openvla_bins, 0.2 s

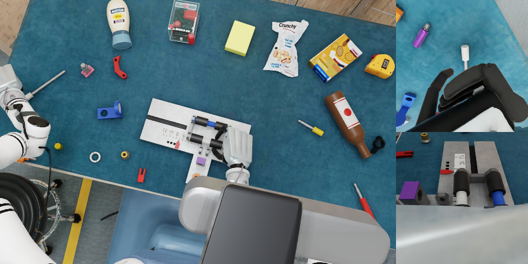R 52 35 1097, -74 -9 67, 29 -94 18, 25, tips -31 81 134, -35 120 133, -30 80 72, -46 83 67, -64 89 60. L -530 -117 1091, 15 11 98, -58 -80 17, 28, tips 34 79 134, 39 123 132, 32 81 71, 49 85 65, 65 90 57. Camera 1125, 0 -19 -98

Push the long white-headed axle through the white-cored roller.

128 128 128 128 128 128 0 128 128 128 128 128 128 128 128 128 128 128 128 128 128 128 125 130 150 126 121 120 89 128 128 128 128 128 128 128 128 128 128 128 128 128 128 128
